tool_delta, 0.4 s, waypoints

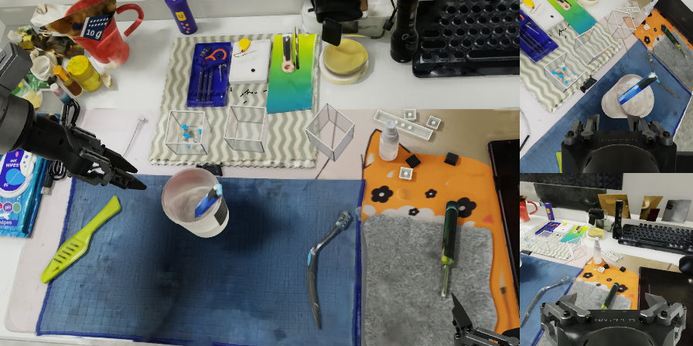R 156 683 139, -18 59 79, 98 0 22, 102. L -306 727 317, 55 83 -8, 51 -41 -76, 45. Camera 855, -16 91 39, 99 17 0

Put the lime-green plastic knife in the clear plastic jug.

L430443511539462479501
